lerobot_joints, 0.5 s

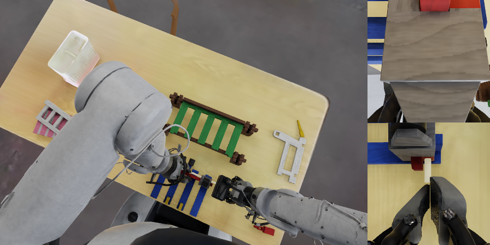R joints 11 -58 -68 -107 -27 2 -13, 254 -72 19, 1 69 -72, 100 -1 1, 0. L joints -24 -105 84 -113 164 -10 -34, 242 49 36, 1 -50 -87, 100 1 0, 10. Camera 204 42 920, 22 9 -97, 39 -92 0
{"right_j1.pos": 10.7, "right_j2.pos": -58.4, "right_j3.pos": -67.8, "right_j4.pos": -107.4, "right_j5.pos": -27.2, "right_j6.pos": 2.5, "right_j7.pos": -13.1, "right_grip.pos": 0, "left_j1.pos": -24.1, "left_j2.pos": -105.4, "left_j3.pos": 84.0, "left_j4.pos": -113.2, "left_j5.pos": 163.6, "left_j6.pos": -9.9, "left_j7.pos": -33.5, "left_grip.pos": 8}

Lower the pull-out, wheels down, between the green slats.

{"right_j1.pos": 10.4, "right_j2.pos": -59.0, "right_j3.pos": -67.2, "right_j4.pos": -107.6, "right_j5.pos": -26.8, "right_j6.pos": 2.6, "right_j7.pos": -12.8, "right_grip.pos": 0, "left_j1.pos": -24.1, "left_j2.pos": -105.4, "left_j3.pos": 84.0, "left_j4.pos": -113.1, "left_j5.pos": 163.7, "left_j6.pos": -9.9, "left_j7.pos": -33.6, "left_grip.pos": 0}
